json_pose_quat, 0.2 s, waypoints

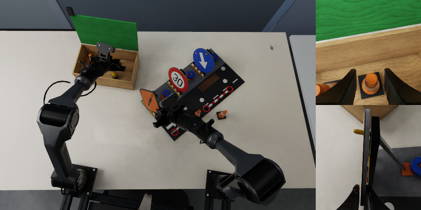R 293 -24 102, 40 61 -69, 64 -72 -26, 5. L 548 199 69, 67 -22 -71, -30 -95 0, 35. Camera 43 -14 970, 30 0 -95, 4 -100 1
{"right": {"position": [0.293, -0.024, 0.102], "rotation": [0.247, -0.874, -0.281, -0.309], "gripper": 0.005}, "left": {"position": [0.548, 0.199, 0.069], "rotation": [0.060, 0.913, -0.141, 0.379], "gripper": 0.035}}

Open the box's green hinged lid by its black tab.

{"right": {"rotation": [0.247, -0.874, -0.281, -0.310], "gripper": 0.039}, "left": {"rotation": [0.060, 0.912, -0.141, 0.379]}}
